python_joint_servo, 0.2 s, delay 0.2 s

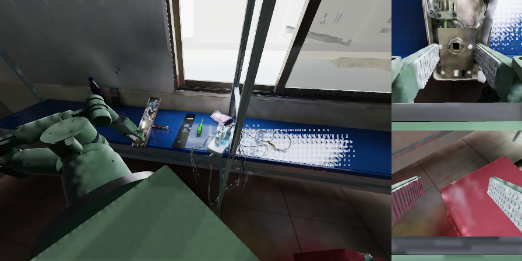R joints 111 -88 73 76 -8 -53 -157, 658 -426 -188, 71 -2 -70, -3 -100 -1, 85. L joints -4 -40 -4 -141 -78 80 -48, 252 702 32, 33 22 -92, 58 -81 2, 51. Torso joints 49. Base. Head 46 40. Camera 93 44 575, 53 56 -64, 71 -70 -1
right.servo_j([1.940, -1.540, 1.271, 1.325, -0.136, -0.923, -2.748])
right.gripper.move(0.085)
left.servo_j([-0.072, -0.698, -0.074, -2.465, -1.356, 1.395, -0.834])
left.gripper.move(0.051)
torso.move(0.049)
base.move(0.000, 0.000, 0.000)
head.move(0.801, 0.698)

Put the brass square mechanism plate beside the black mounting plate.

left.servo_j([-0.072, -0.699, -0.073, -2.465, -1.354, 1.396, -0.838])
left.gripper.move(0.047)
head.move(0.798, 0.695)
